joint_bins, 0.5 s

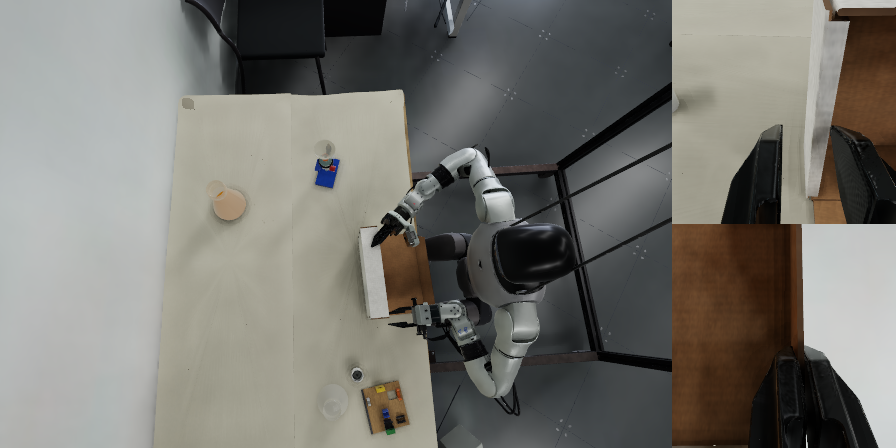R joints -6 -62 23 -20 -40 -9 -11, 291 -104 131, 75 66 -3, 3 1 100, 2. L joints -20 54 -67 -41 -45 -2 81, 262 104 77, 97 -1 -24, -1 -100 -1, 23. Camera 417 89 1143, -2 -25 -97, -100 10 0

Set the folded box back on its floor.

127 128 127 128 131 129 131 0 188 195 172 116 120 76 98 74
